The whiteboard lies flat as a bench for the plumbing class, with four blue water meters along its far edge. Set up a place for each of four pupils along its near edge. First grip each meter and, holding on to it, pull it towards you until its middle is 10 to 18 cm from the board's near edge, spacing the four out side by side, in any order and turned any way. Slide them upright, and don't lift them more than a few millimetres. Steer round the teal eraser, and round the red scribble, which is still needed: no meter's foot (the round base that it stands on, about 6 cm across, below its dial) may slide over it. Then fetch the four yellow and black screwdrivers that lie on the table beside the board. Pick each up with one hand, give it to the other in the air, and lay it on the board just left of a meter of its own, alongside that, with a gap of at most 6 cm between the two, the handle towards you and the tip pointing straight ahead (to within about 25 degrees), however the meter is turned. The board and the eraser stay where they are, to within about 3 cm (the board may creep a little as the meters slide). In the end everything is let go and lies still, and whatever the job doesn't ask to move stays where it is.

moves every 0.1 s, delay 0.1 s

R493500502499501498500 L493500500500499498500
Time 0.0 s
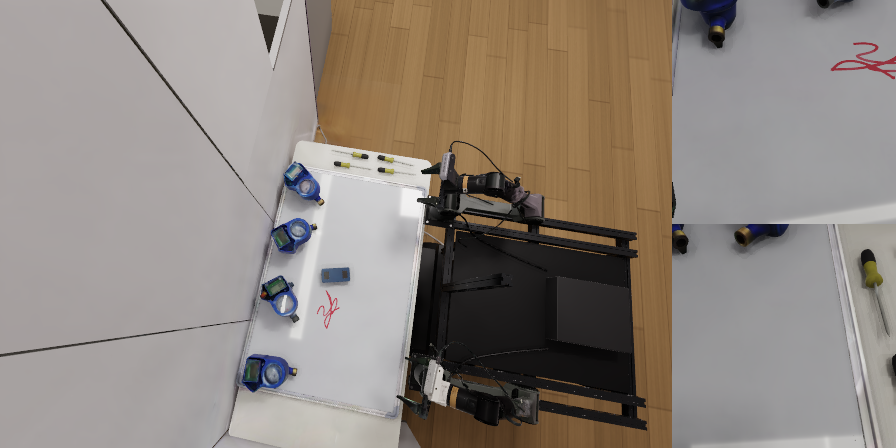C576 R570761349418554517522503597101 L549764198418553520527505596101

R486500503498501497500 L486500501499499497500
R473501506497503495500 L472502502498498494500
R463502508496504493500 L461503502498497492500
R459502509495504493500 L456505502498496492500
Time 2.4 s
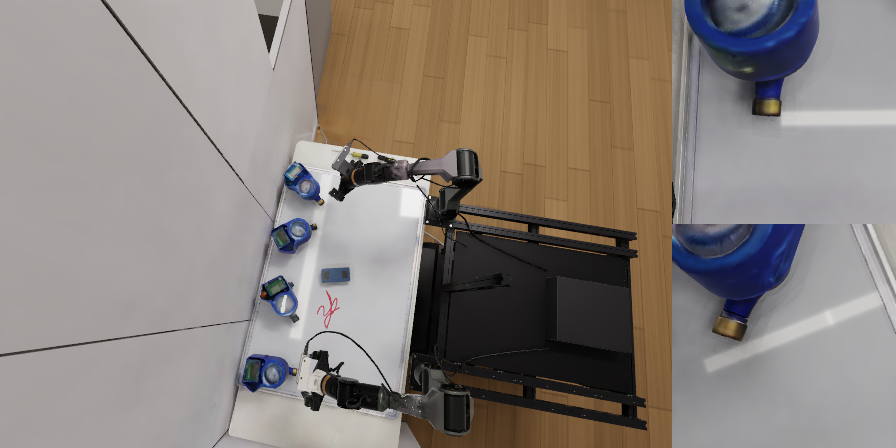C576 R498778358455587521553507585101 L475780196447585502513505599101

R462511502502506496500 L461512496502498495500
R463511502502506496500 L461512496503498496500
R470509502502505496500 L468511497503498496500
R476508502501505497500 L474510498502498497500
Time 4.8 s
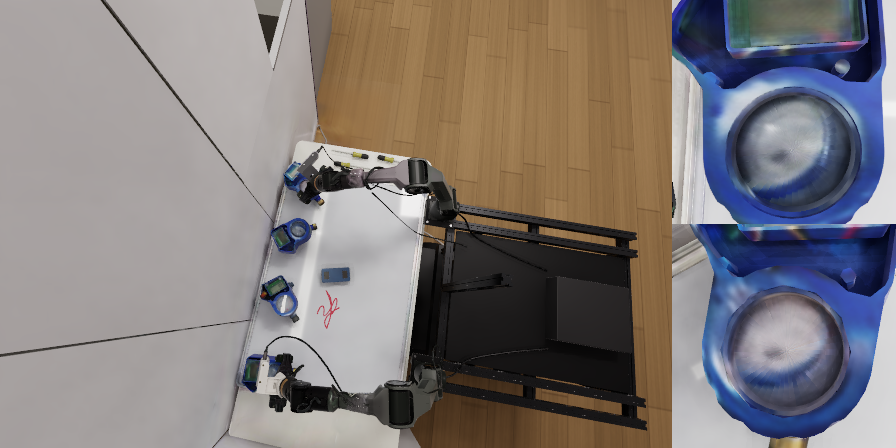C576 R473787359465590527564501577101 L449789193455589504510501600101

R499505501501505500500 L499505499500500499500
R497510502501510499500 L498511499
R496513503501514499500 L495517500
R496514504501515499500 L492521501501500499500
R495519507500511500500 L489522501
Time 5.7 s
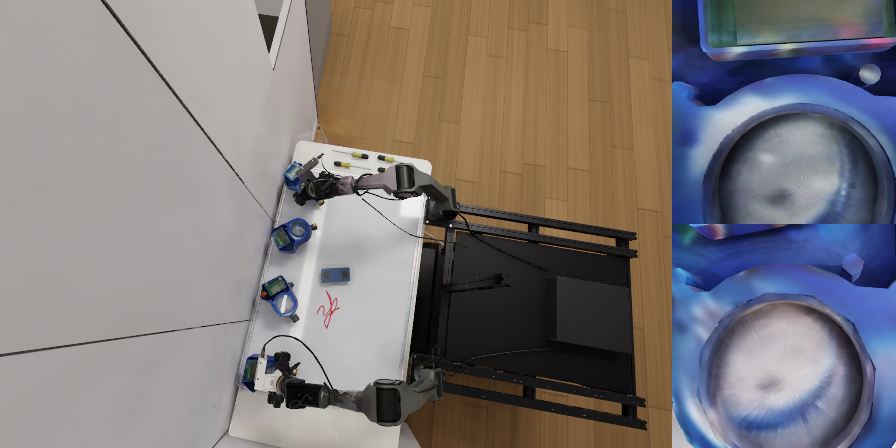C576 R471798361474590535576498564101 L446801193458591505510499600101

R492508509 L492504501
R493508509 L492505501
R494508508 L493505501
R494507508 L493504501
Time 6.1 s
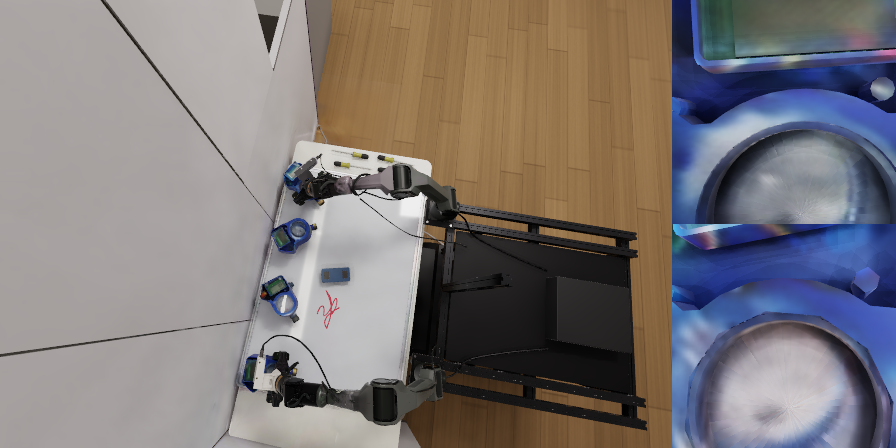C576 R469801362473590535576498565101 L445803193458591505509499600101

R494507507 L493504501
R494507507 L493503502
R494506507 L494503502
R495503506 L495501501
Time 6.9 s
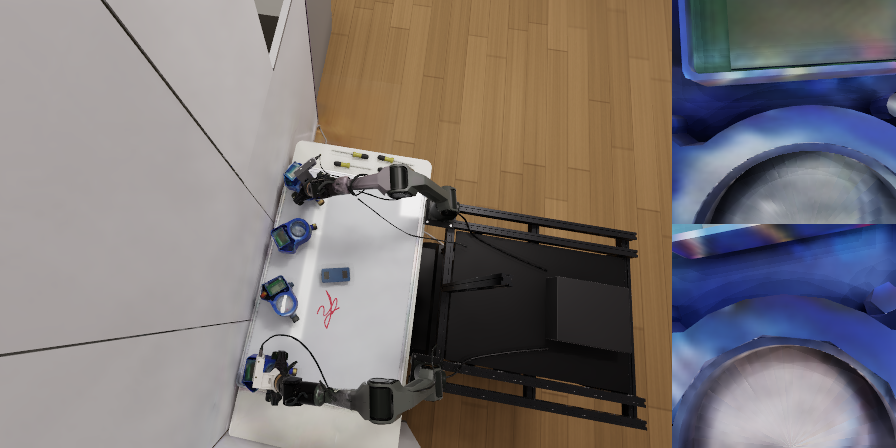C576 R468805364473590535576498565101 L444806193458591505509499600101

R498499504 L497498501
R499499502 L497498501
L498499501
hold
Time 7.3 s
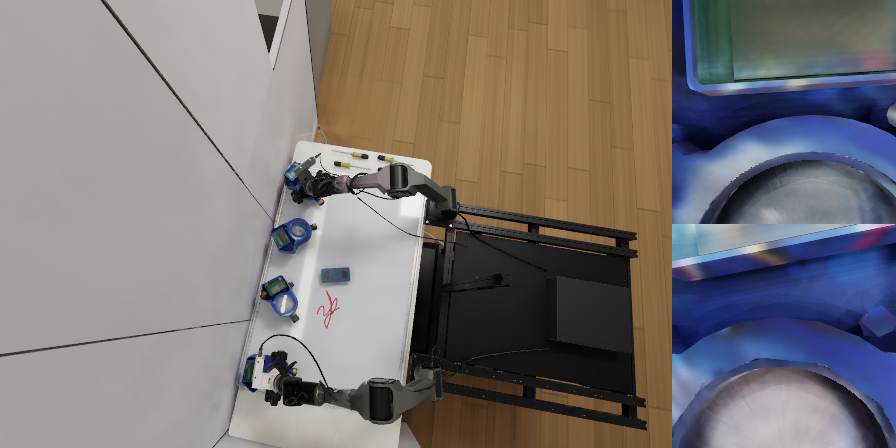C576 R467804365472590534576499564101 L443806193456590505509499600101

hold
hold
R500500500500500500460 L500500500500500500460
R500500500500500500460 L500500500500500500460
R500500500500500500460 L501500499500500500460
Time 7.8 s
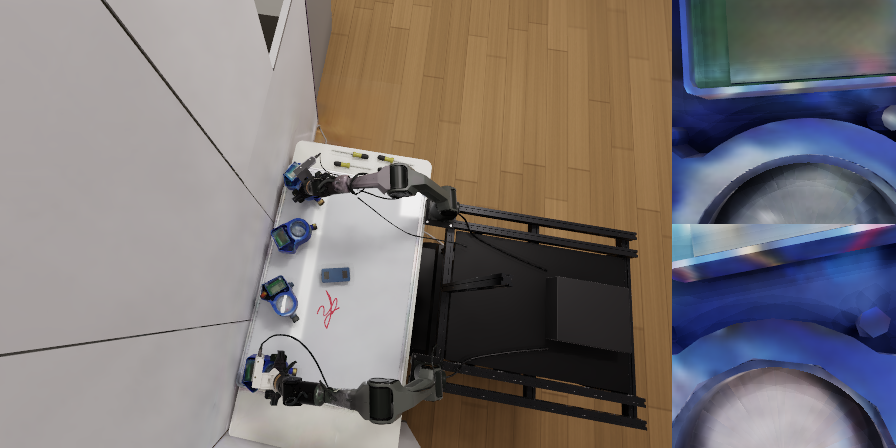C576 R467804365472590535577499564087 L443805193456590505509499600085

R500500499500500500460 L501500500500500500460
R500500499500499500460 L500500500500500500460
R497489501501499503490 L497489501500499504490
R494478502501498506490 L494478502500499507490
R494473502501498508490 L494473503500499509490
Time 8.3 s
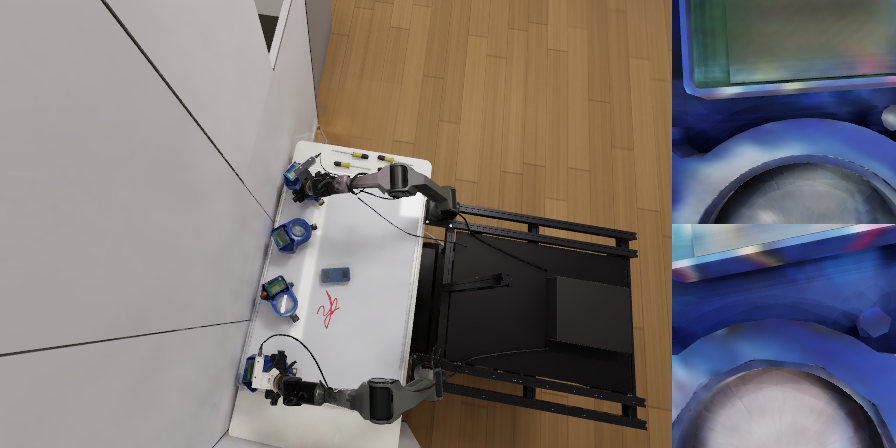C576 R468804365472590535577499564087 L443805193456590505509499600086

R494468502502497509490 L495468503500499510490
R497470501502496508490 L500470505500500509490
R500471501502496507490 L505472507500500508490
R503472501502495506490 L510473509500500507490
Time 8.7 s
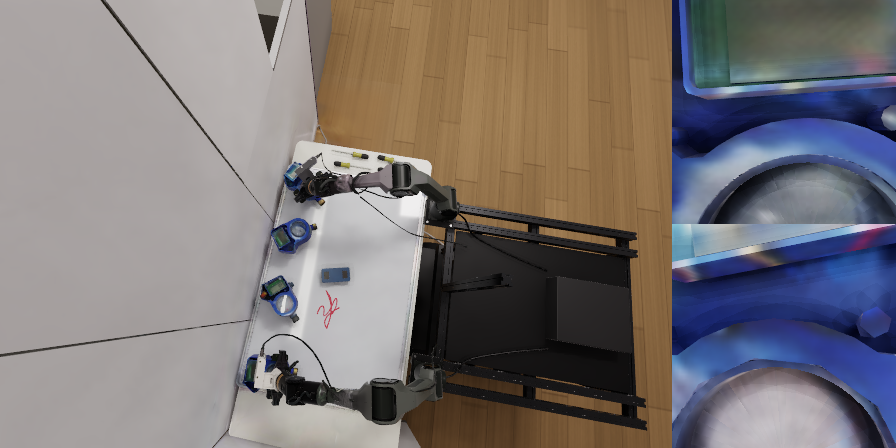C576 R468804365469589533575501566087 L444805193454589504509500600086

R506473501502495506490 L513474511500501507490
R508473501502494505490 L516475513500501507490
R509474502502493505490 L518475514500501507490
R511475502503492505490 L520476515500501506490
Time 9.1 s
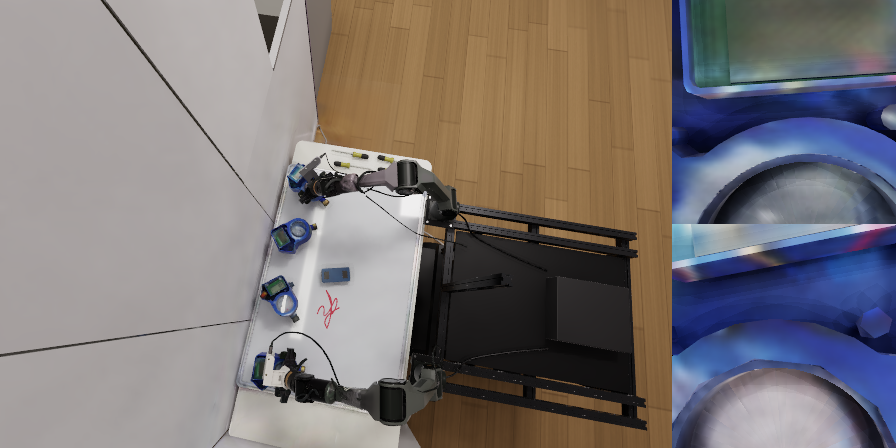C576 R472804364467589532572502569087 L450805195454589504509500600086

R513476501503492506490 L522478516501501506490
R515476501503492506490 L523478517501501506490
R516477501502492505490 L524479517501502507490
R517478501502492505490 L524479517501502507490
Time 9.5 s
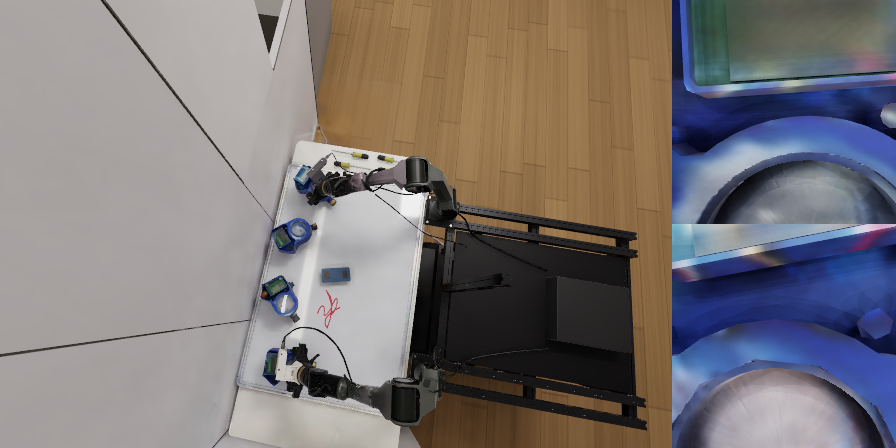C576 R479804362465589529566502575087 L461805199454589505510500600086

R518479501502491505490 L524480517501501507490
R517479500502491505490 L523480518501501506490
R518481500503492505490 L523481519501501506490
R518481500503492505490 L523482519502501506490
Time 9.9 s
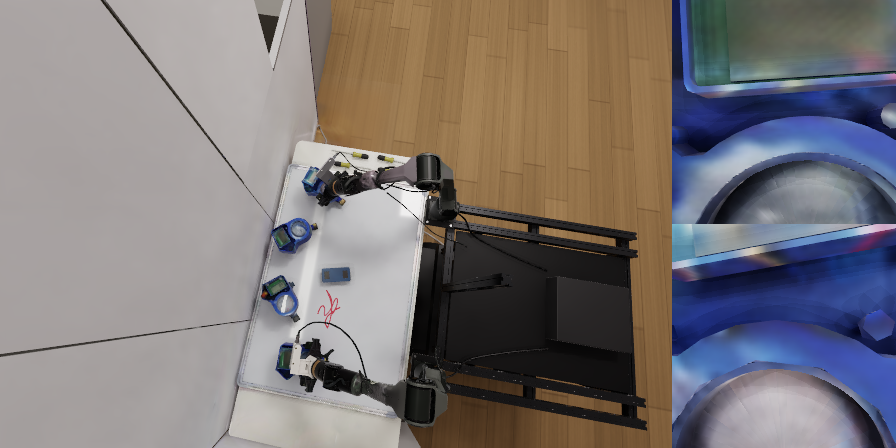C576 R488804361463589526560502580087 L472805204455589505511500599086

R518482500502492505490 L524483520502501506490
R518483500502492505490 L523483521502502506490
R518483500502493505490 L524484521502502506490
R518484499502493504490 L523483521502502506490
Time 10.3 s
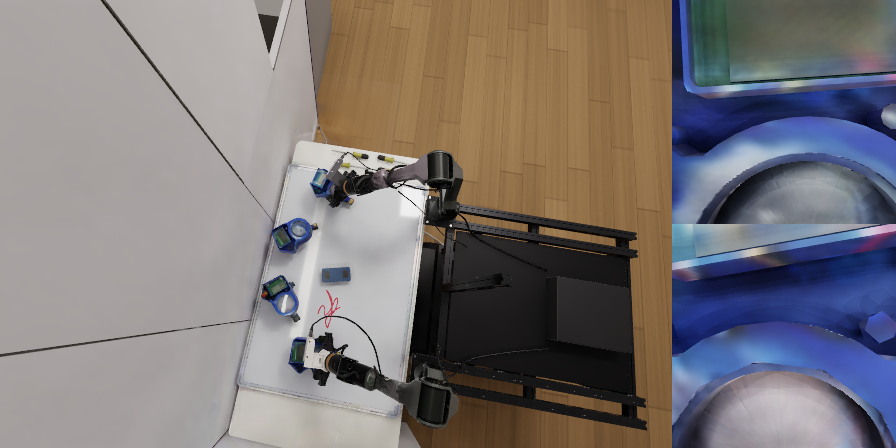C576 R496804360460589523553501585087 L483805209455589506512500599086

R518485499502493504490 L524485523503501505490
R519486499502493504490 L523485524503501505490
R519486499501493505490 L523485525503501505490
R519487499501493505490 L523486525503501505490
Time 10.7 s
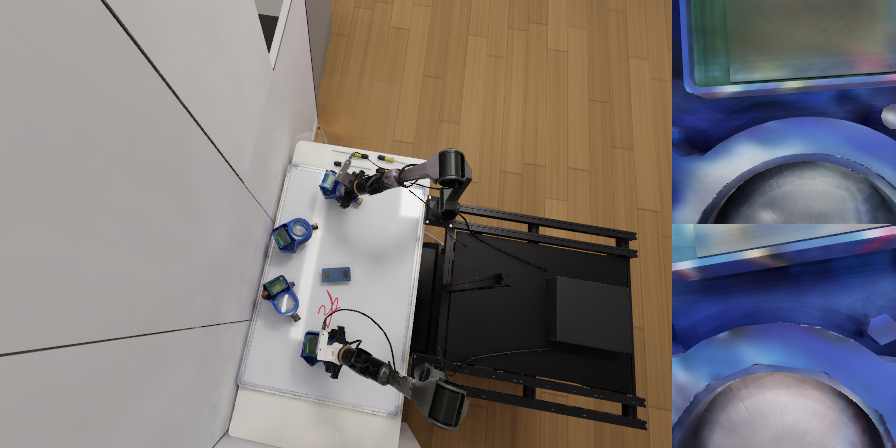C576 R505804359459589521547501588086 L493805214455589506513499599086

R518487499501493505490 L523487526503501504490
R518488498501494504490 L523487526503501504490
R518488498501495504490 L523487526503501504490
R519488498501495504490 L522487528503501504490
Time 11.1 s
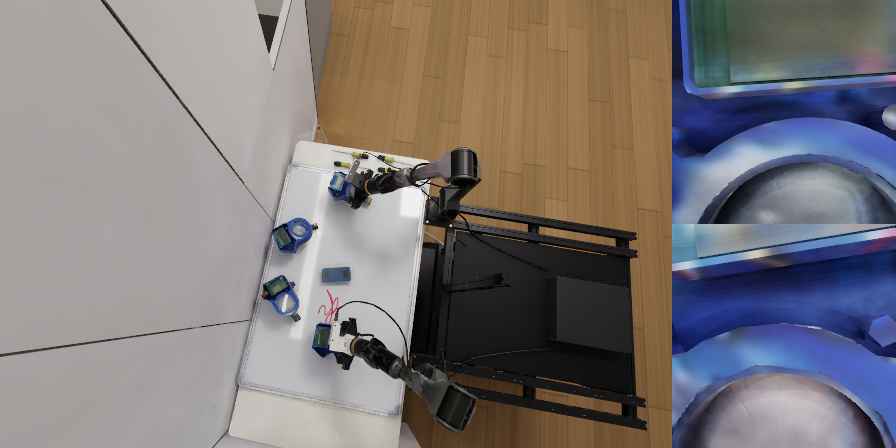C576 R514804359458589519541500591086 L502805221456589507514499599086

R518489497500495505490 L523488528503501504490
R517489497500494506490 L522487529504501504490
R516489497500494506490 L522488530504501503490
R516489497501494505490 L522488530504500503490
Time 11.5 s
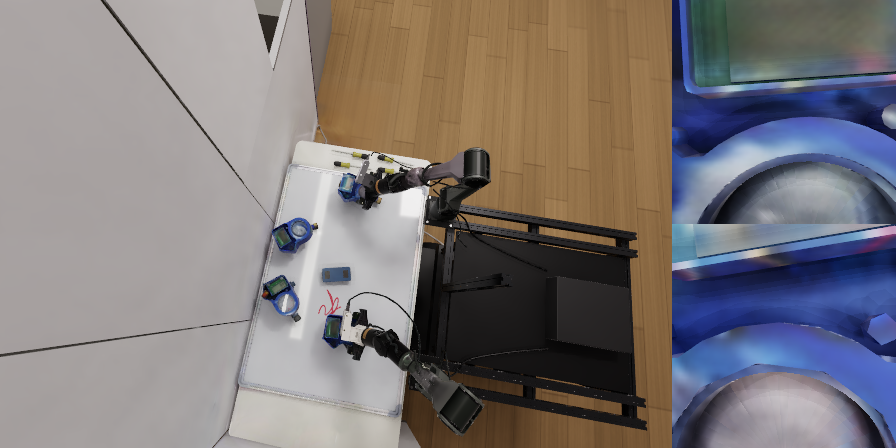C576 R523804358457589517536500593086 L512805228456589507515500599086

R517490497501495505490 L521488530503500503490
R518490498501495505490 L520488532503501503490
R517490498501495505490 L518488532503501503490
R516490498501495505490 L517487533503501504490
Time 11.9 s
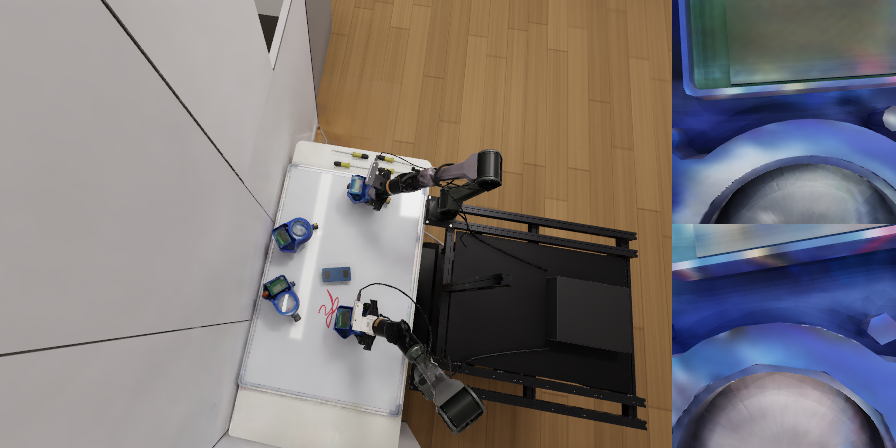C576 R533804357457589515530499595086 L521805236457590507515500599086

R516490498501495505490 L517487535504501503490
R516490499501496505490 L518488537505501503490
R516490500501496505490 L517487536504501503490
R514490500501496504490 L517486537504500503490
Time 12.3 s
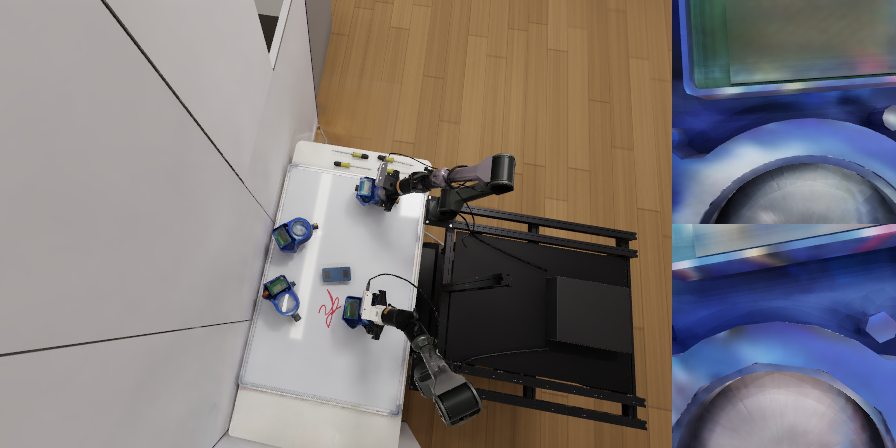C576 R541804356456589513526499597086 L528805245457590507516500599086

R511490500501496504490 L516487537504500503490
R504490500501498505490 L510487529505500503490
R502490501501498505490 L508487526505500502490
R501490502501499505490 L506486523504500503490
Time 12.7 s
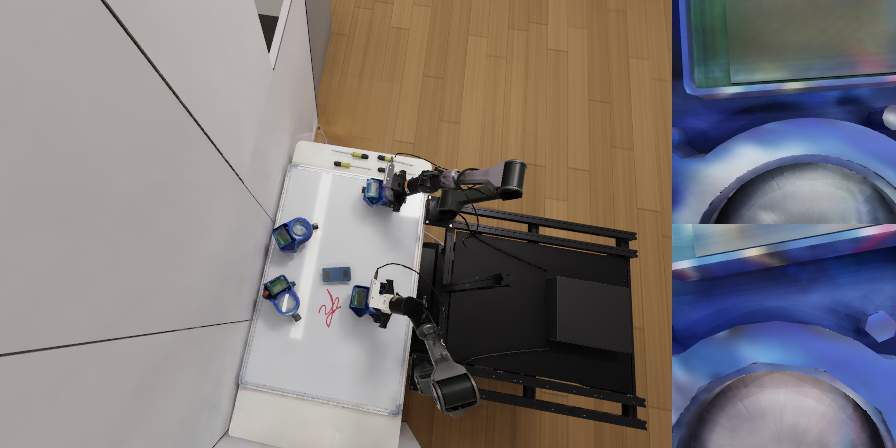C576 R547804355456589511521499598086 L534805253457590508517499599086

R499490502502499505490 L503486520503500503490
R498490501502499505490 L503486519504500503490
R498490502501499504490 L503485519505500503490
R496490502501499504490 L501485516505500503490
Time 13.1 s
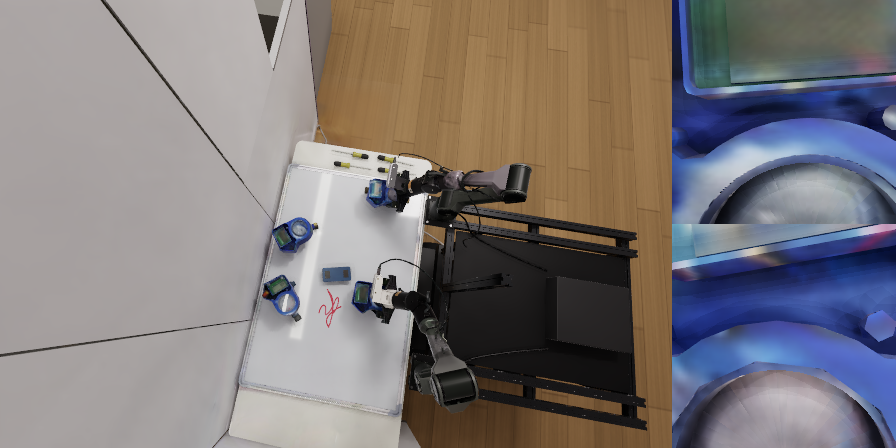C576 R551804355456589511520498598086 L536805257457590508517500599086

R494490502501500504490 L499486513504500502490
R492491502501501505490 L497487510503500502490
R492491502501501505490 L497487508503500503490
R493492502501500504490 L496488507503500503490
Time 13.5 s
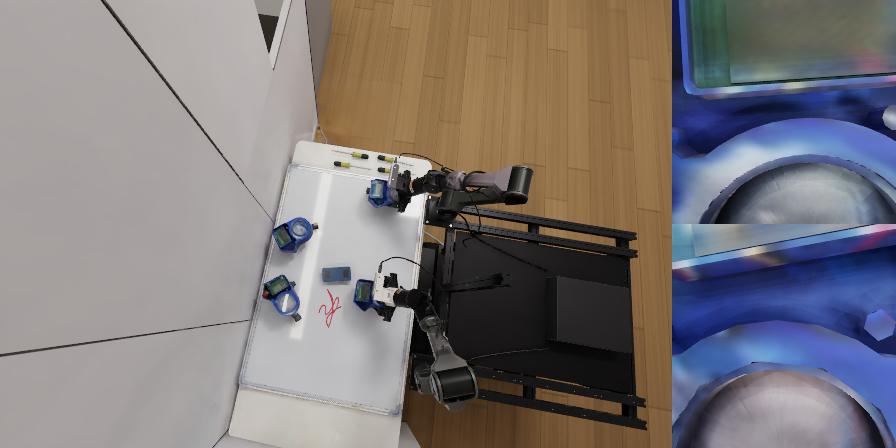C576 R552804355456589510520498598086 L537805258457590508516499599086

R494493500500500503516 L496490505502500502516
R496495499499500501516 L496491502501500502516
R497496498499500500513 L496492499500500501513
R500499497498500498500 L497496494
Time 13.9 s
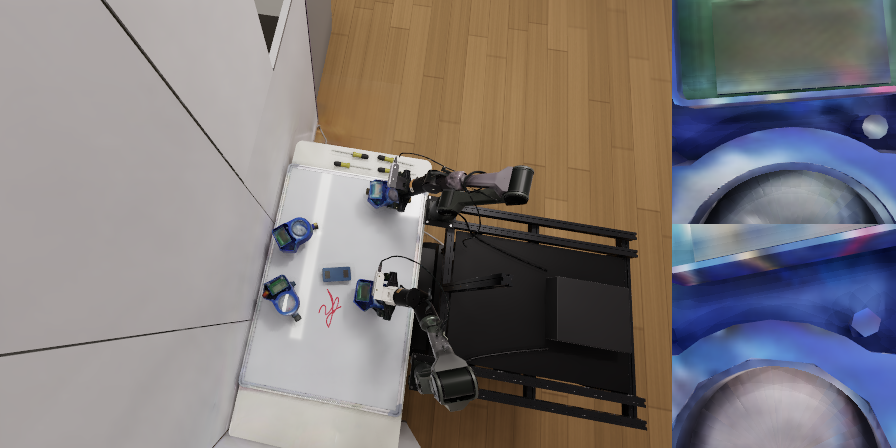C576 R551803355455589511520498598099 L537804260457590510516497599100

R501501496498500498500 L497497493
R502501497 L497497494
R501501497 L498498494
R501501497 L498498494
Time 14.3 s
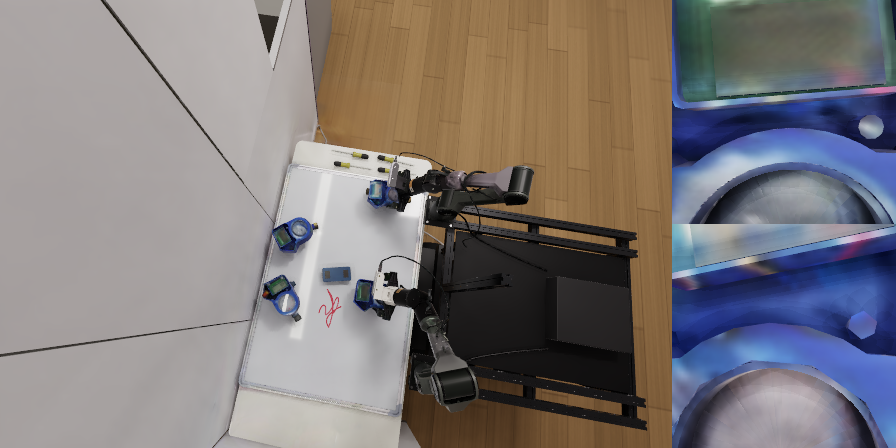C576 R551803355455589510520499598100 L537804260457590510517497599100

R501501497 L498498494
R501501497 L498499494
R501500498 L499500495
L499500496
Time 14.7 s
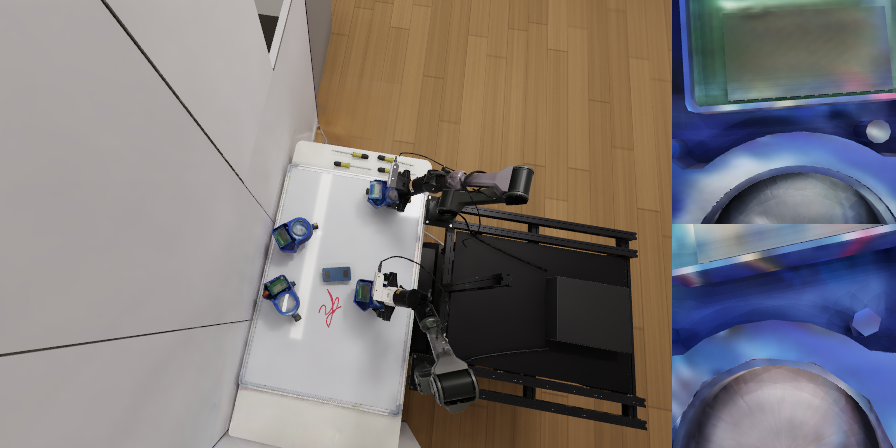C576 R551803355456589510520499598100 L537803259457590510516497599100

L499500498
hold
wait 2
R499493500 L500493500
R499486499 L499487500
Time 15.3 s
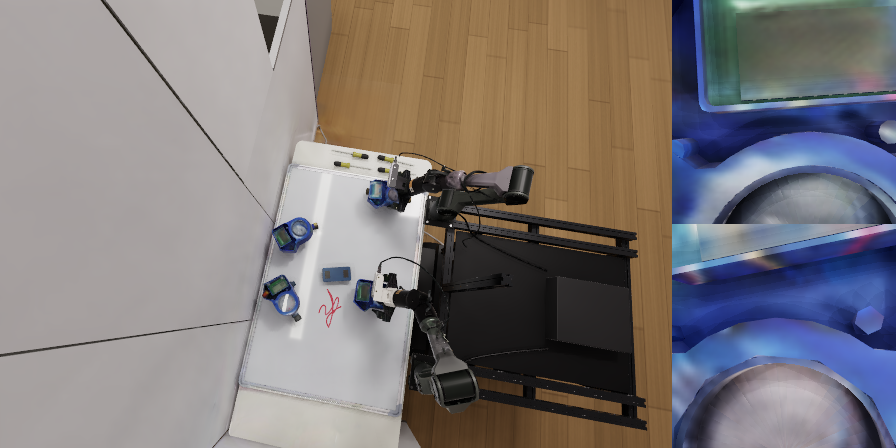C576 R551803354457590509520499598100 L536803258456590508516498599100

R499473499 L499475501
R500464500 L499467503
R501459500 L500461503
R501458500 L500460502500500500500
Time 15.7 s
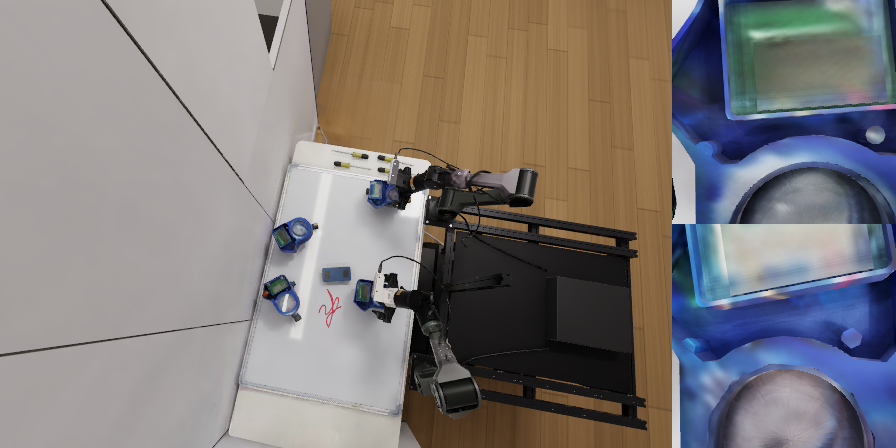C576 R550793354456589509520500598100 L536796258456589508516499599100

R494462497500497499500 L494463501499503499500
R486465495500495498500 L489466501499505498500
R475476492500492498500 L479475501499509498500
R467486489500490498500 L471483500499511498500
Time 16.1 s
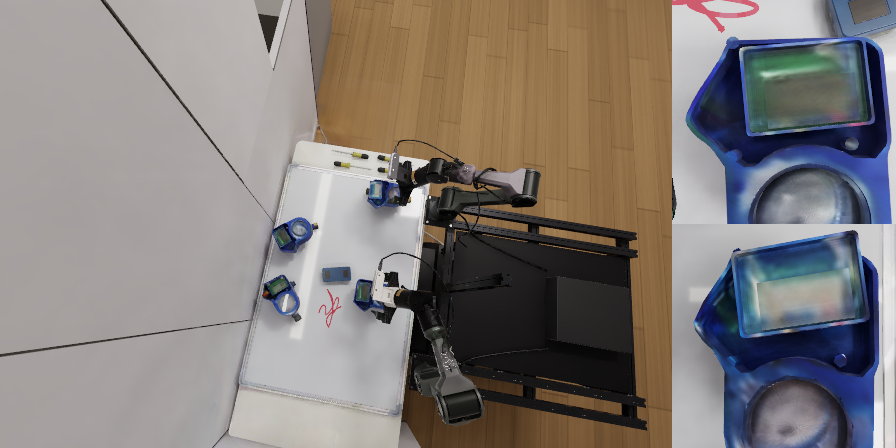C576 R546780353455589507516500599100 L533784257457590508519501598100

R464493488499490498500 L468488500499513498500
R462496487499490499500 L466491502500513498500
R459498486499490500500 L464493505502514498500
R458499485500490500500 L463495506502514499500
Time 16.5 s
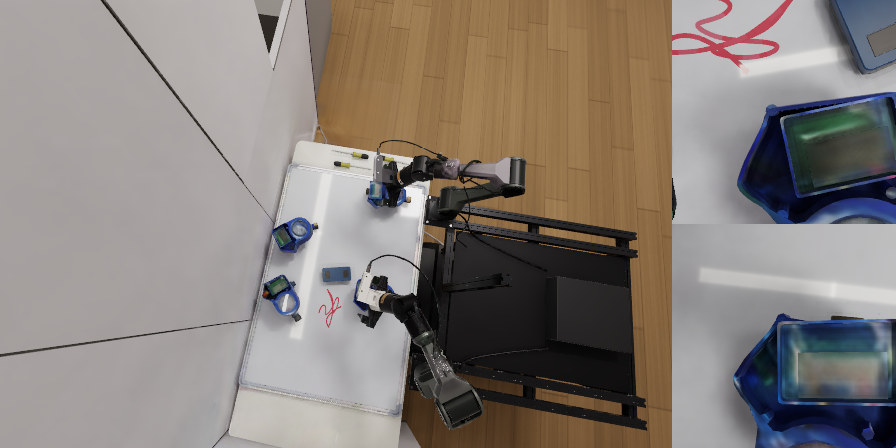C576 R535778348459591501504501600100 L522781254461591509531504595100

R457500484500490501500 L462499507501514499500
R456502483500490502500 L461501507501513499500
R457504483500490502500 L461502507502513499500
R457504483500490502500 L460502506502513499500
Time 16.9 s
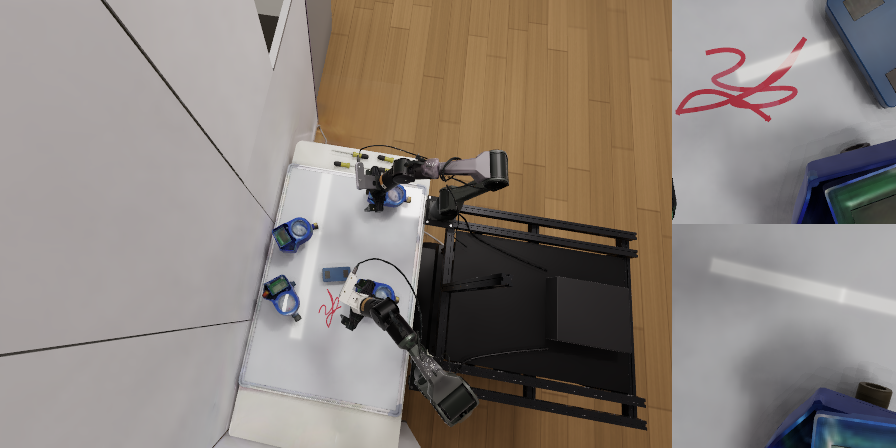C576 R522779343461592496493502600100 L510780253464593513543504590100

R457504483499490502500 L459502505503512500500
R458504483499491502500 L459502505503512501500
R458504483500491502500 L459502504503512501500
R457504483500491502500 L458502504503512502500
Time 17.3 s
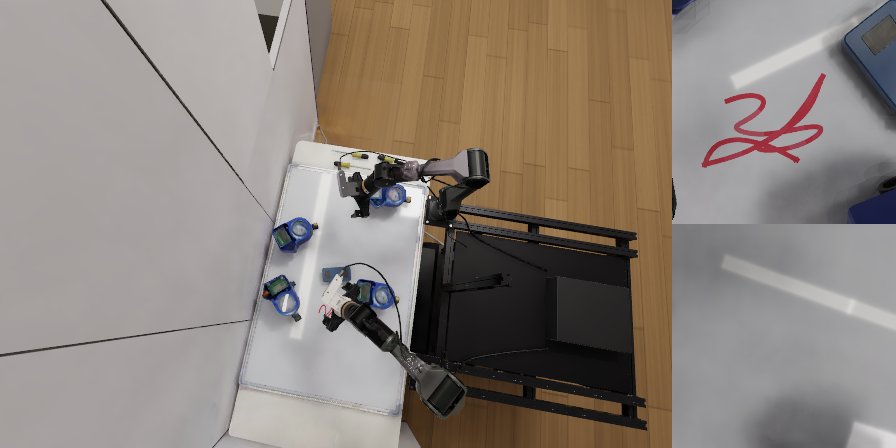C576 R510781338462592491483503599100 L499781252468593517553503585100

R458504483500491502500 L458502503503512502500
R459504483500491502500 L458502503503512502500
R460504482500491502500 L458503502504513502500
R462504482500491501500 L460504501503513501500
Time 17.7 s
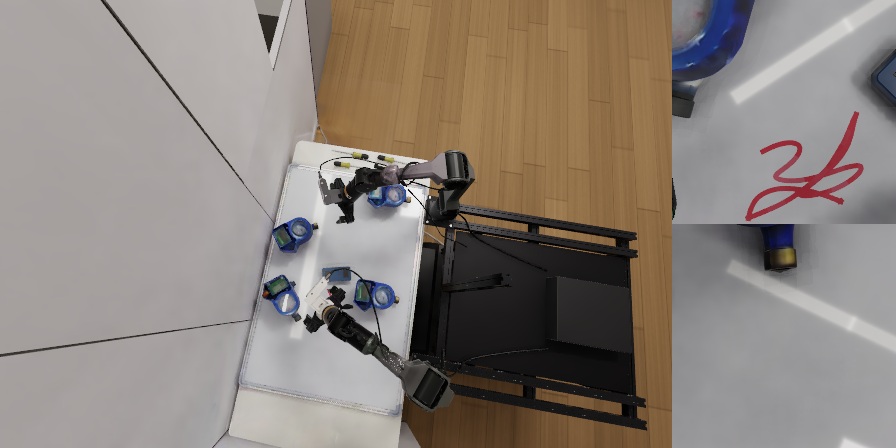C576 R494783331462591487472502596100 L484783251470593523565502576100

R463504481500490501500 L461506500503513501500
R464504481500490501500 L461507500503512501500
R466504483500491501500 L464507500504512502500
R477503487500494501500 L475505502503509501500
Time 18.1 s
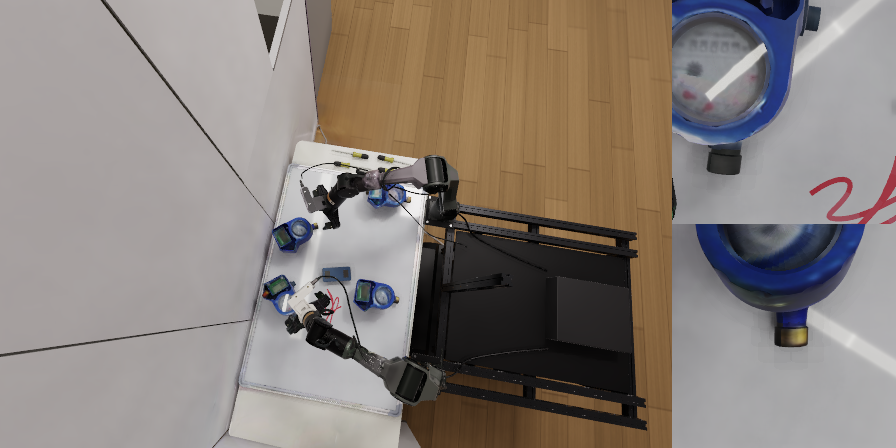C576 R481784325462591483462501593100 L472785249473592529575501566100

R482503489500495501500 L479505502503507501500
R483503490500495501500 L480505502503506501500
R483503491500495501500 L481505502504506501500
R486503491500496501500 L484504502503505501500
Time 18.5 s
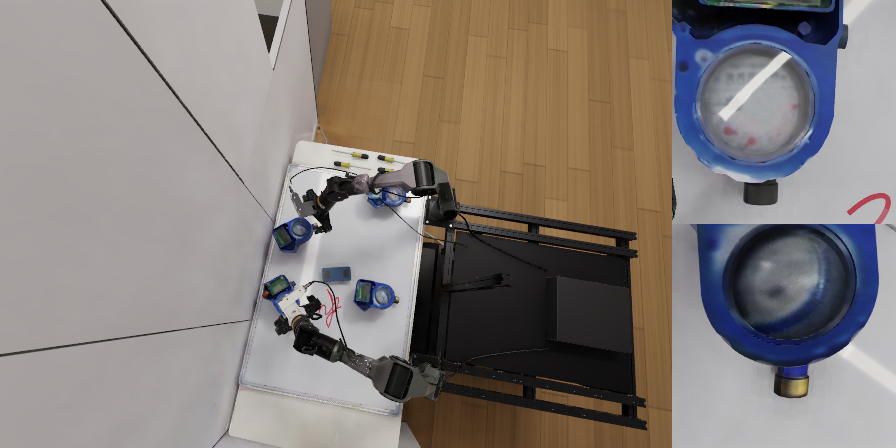C576 R474786322462591481457501590100 L465787248475591533581500559100

R489502493500496501500 L486504502503504501500
R491501494500497501500 L488503503503503501500
R493500494 L489502503503503501500
R493500494500498500500 L489502503503502501500
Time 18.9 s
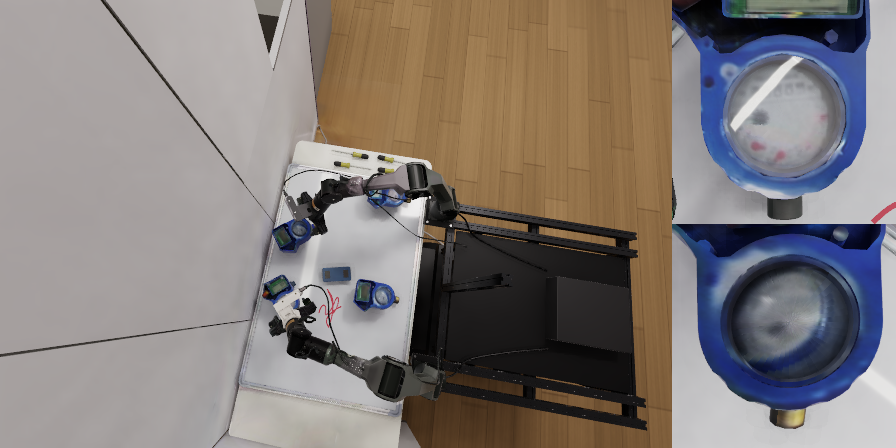C576 R470787320462590480454500589100 L461788247476590536583500555100

R493500494500497500500 L489502503502502501500
R494501495 L490502503502502500500
R496501497 L493502503
R499500498 L495501503
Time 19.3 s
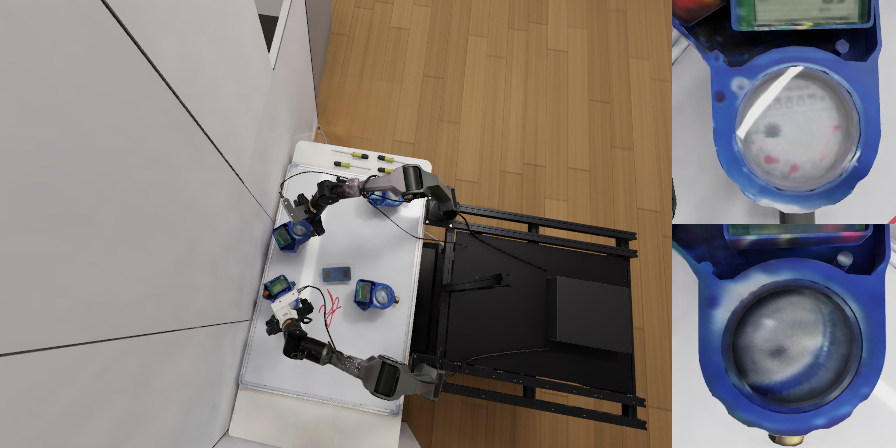C576 R468788319462590480452500588100 L459788247477590537585500553100

L496501504
R500498499 L497500504
R500499499 L497500505
R500499499 L497500504
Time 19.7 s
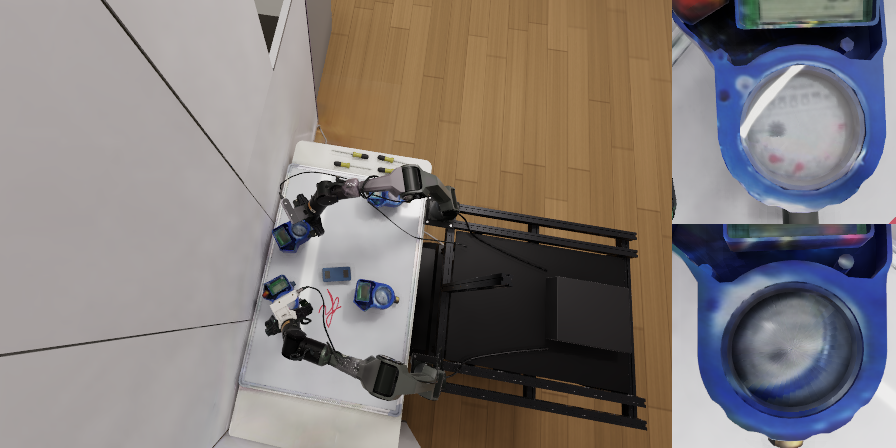C576 R467788319462590480452500588100 L458789247478590537585499552100

L497501503
L498500502
L498500502
hold
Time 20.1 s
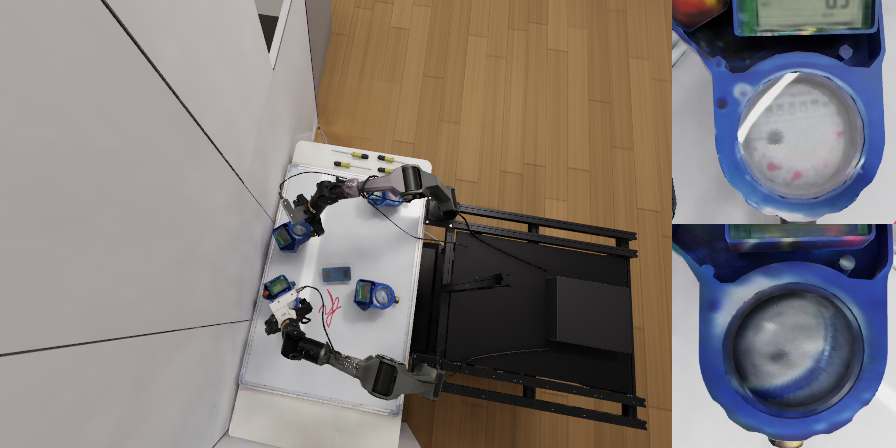C576 R467788318462590479452500587100 L458789247478590538585498553100

hold
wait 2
R496505498499501501500 L498509504500498502500
R491511497498502502500 L497518509500497503500
R487520495498502502500 L496526512500497502500
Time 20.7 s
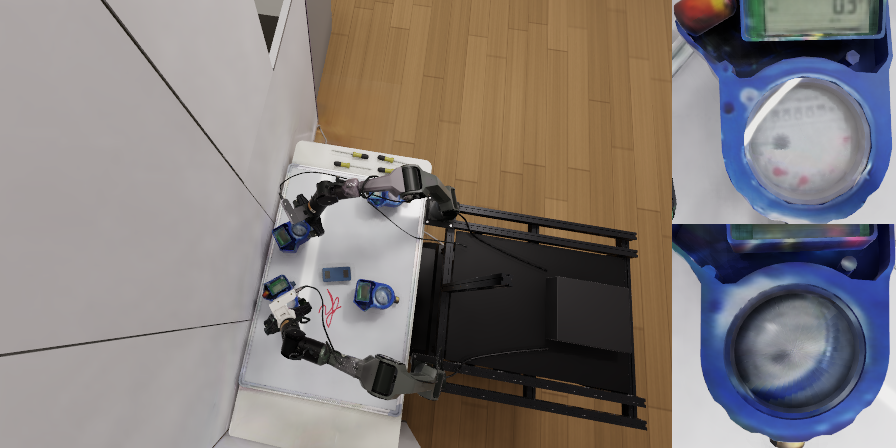C576 R467788318462590479452500588100 L457790248476589538584500554100

R485524495499502502500 L496528514
R486524495 L497526512
R490514497 L499518508
R490510497 L500514507
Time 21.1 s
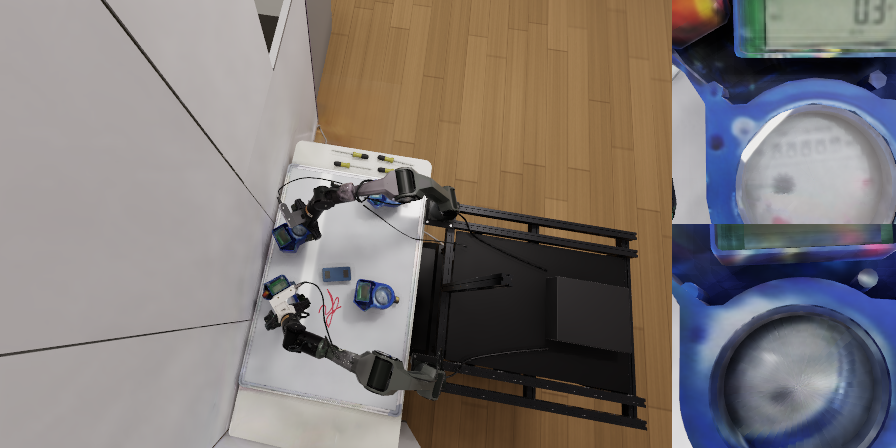C576 R464796316463590478452501588100 L455798251474589538584501555100

R490508498499502503500 L500512507
R490508498 L499512508
R491508498 L500511508
R492508498 L500509508
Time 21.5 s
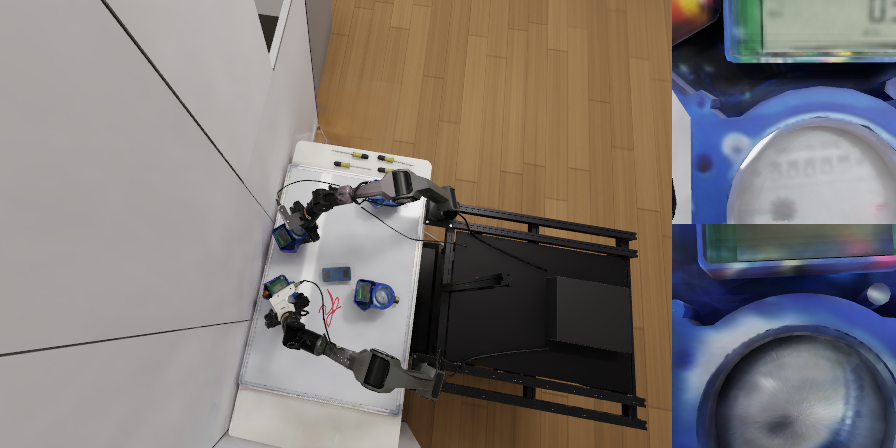C576 R463799315462590478453501588100 L454802252474589538584501555100

R491507498 L499507508
R491506498 L499506507
R492505499 L499506507
R494503500 L500503506
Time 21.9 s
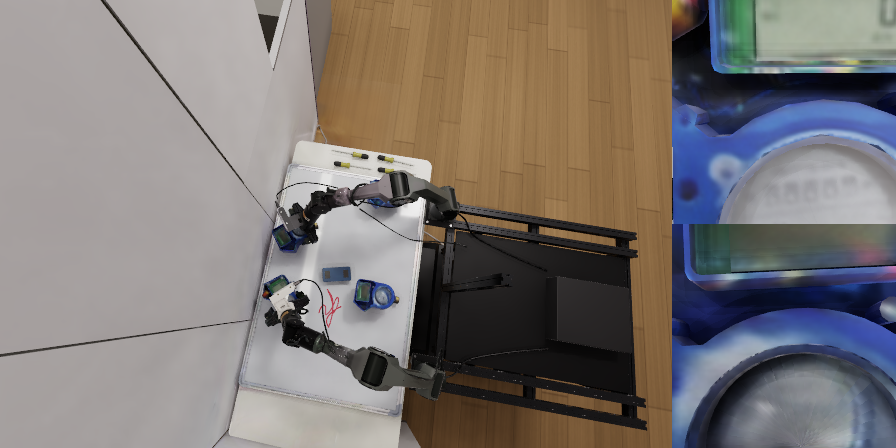C576 R461802315462590478453501588100 L453805253474589537584501555100

R495501500 L501501505
R495499500 L501499505
R496499500 L501499504
R496499500 L502499504
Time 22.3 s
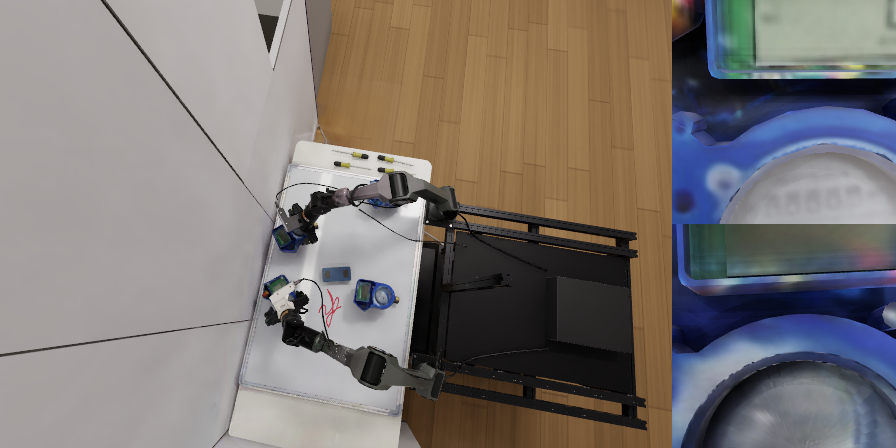C576 R461803314462590478453501588100 L453806254474589537584501555100

R496500500 L502500504
R498500500 L502500503
L501500502
hold
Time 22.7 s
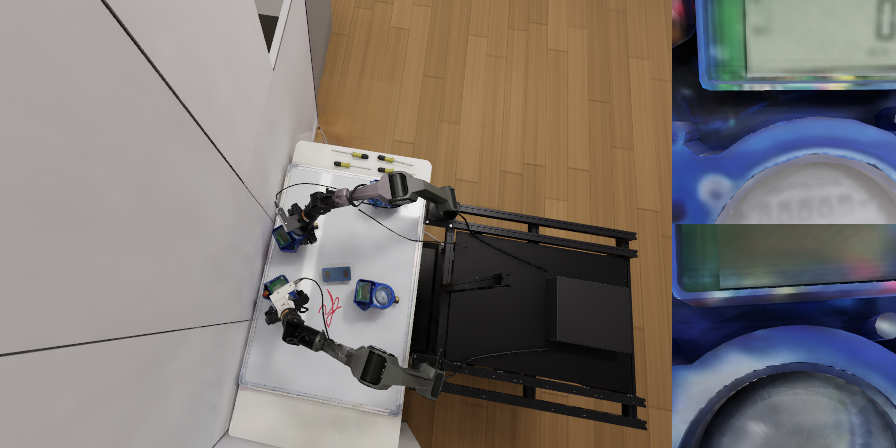C576 R460803314460589478453501588100 L453806255474589538584501555100

hold
hold
R500500500500499500460 L500500500500500500460
R500500500500499500460 L500500500500500500460
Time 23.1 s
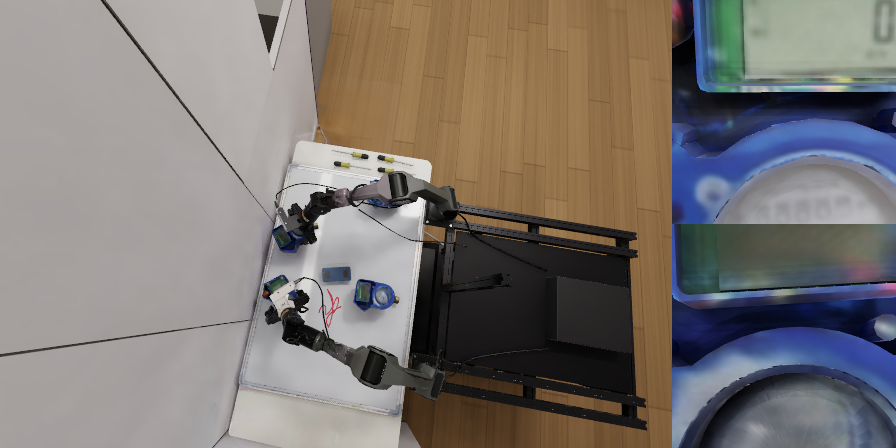C576 R460803314460589478454501589093 L453806255474589538584501555093

R500500501500500500460 L500500500499500500460
R500500500500500499460 L500500499499500500460
R500500500500500499460 L500500499500500500460
R500500500500500500460 L500500499500500500460
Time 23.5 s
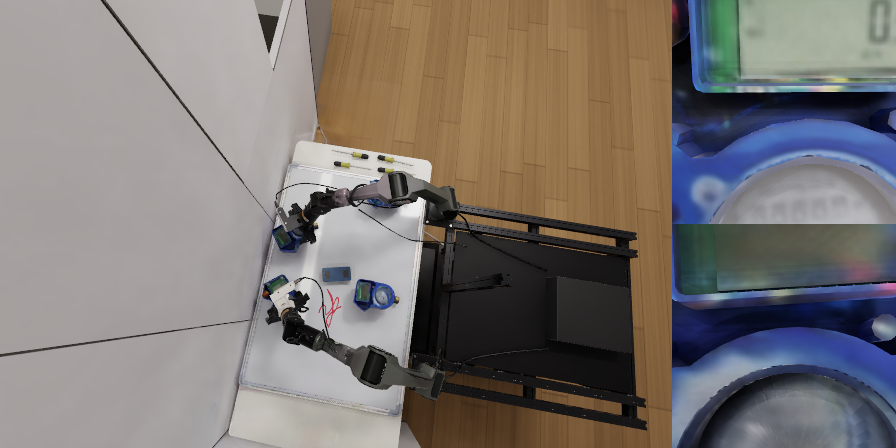C576 R460803315460589478454501589085 L453806255474589538584501555081

R497487499500501503490 L496488499501499503490
R494474497499502507490 L491475500503498506490
R495468496498503508490 L491470497504496507490
R495462496498504510490 L491464495505495509490
R500464495498505509490 L494466490504493508490
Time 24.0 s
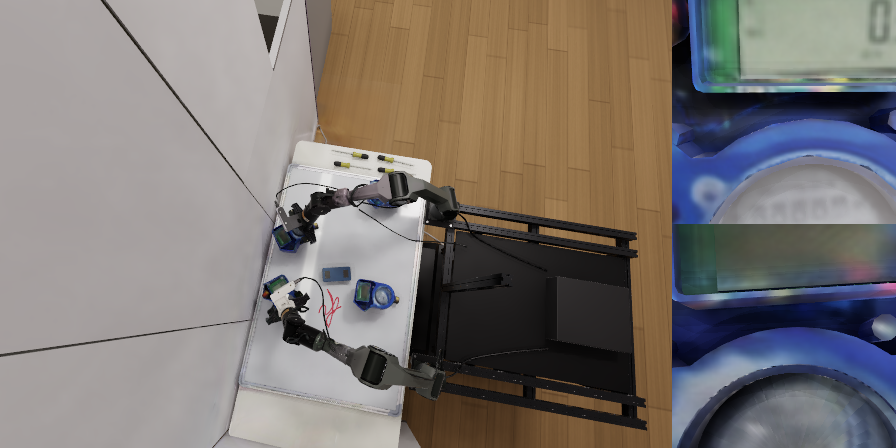C576 R460803315460589479454501589085 L453806255474589538583501555081

R503465494498505509490 L497468487504493507490
R506466494498506509490 L499468483504492507490
R507467495498507509490 L500469479503491507490
R509467495498507509490 L501471475503489507490
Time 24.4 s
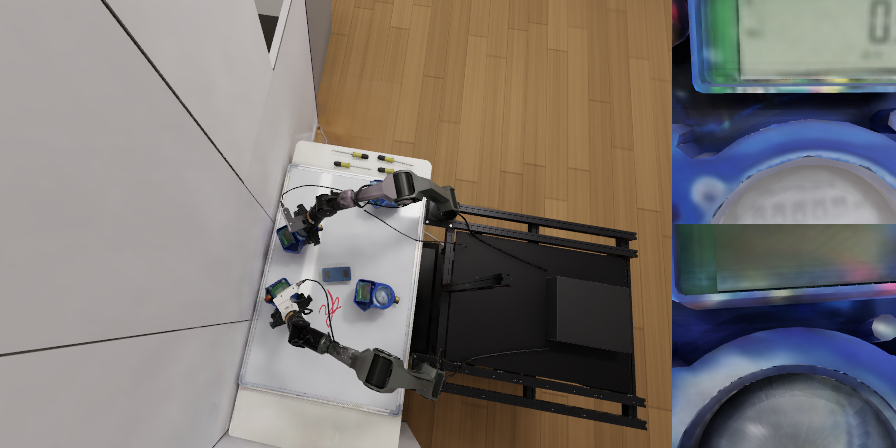C576 R465803314459589481459501591085 L456805251471588536580501561081

R511468495498508509490 L502472472503488507490
R513469495498508509490 L503473468503487507490
R515471494498509509490 L504474465503487507490
R517472493498509509490 L505475464502488507490
